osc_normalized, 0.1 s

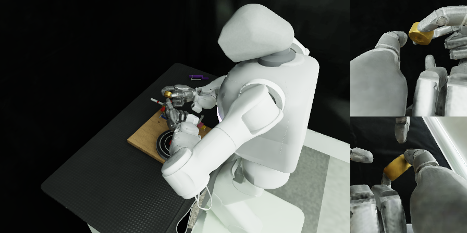R 407 60 295, 15 94 32, -95 5 30, 36, tips -45 -74 198, -41 -118 197, -21 -77 97, -3 -80 91, 17 -87 79. L 389 84 281, 57 -63 53, 26 -47 -84, 46, tips -48 73 198, -46 127 197, -20 80 101, 0 82 92, 19 85 84. Camera -75 837 1086, 35 -61 -71, -86 -51 1

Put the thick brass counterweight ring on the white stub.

[0.000, 0.000, 0.000, 0.000, 0.000, 0.000, 1.00, 0.000, 0.000, 0.000, 0.000, 0.000, 0.000, 0.000, 0.000, 0.000, 0.000, 0.000, 0.000, 0.000, 0.000, 0.000, 0.000, 0.000, 0.000, 0.000, 0.000, 0.000, 0.07, 0.000, 0.000, 0.000, 0.000, 0.000, 0.000, 0.000, 0.000, 0.000, 0.000, 0.000, 0.000, 0.000, 0.000, 0.000]
